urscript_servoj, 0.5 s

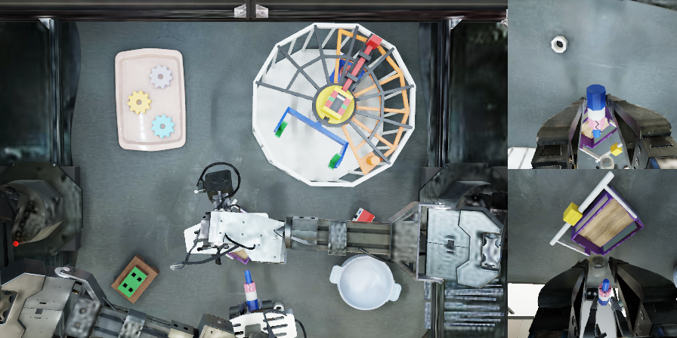R joints -2 34 -23 16 81 76, -54 34 112, -27 -4 -96, 19 -98 -1, 21. L joints -22 35 -25 0 80 58, -186 -5 101, 0 1 -100, -17 99 1, 22. Camera 113 0 897, -3 -1 -100, 0 -100 1
servoj([-0.0371, 0.5872, -0.4045, 0.2790, 1.4223, 1.3182]) # right
rq_move(167) # right
servoj([-0.3863, 0.6055, -0.4279, -0.0063, 1.3970, 1.0037]) # left
rq_move(167) # left

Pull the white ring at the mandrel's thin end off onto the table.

servoj([-0.1301, 0.7983, -0.8338, 0.2682, 1.6597, 1.2905]) # right
rq_move(209) # right
rq_move(255) # left
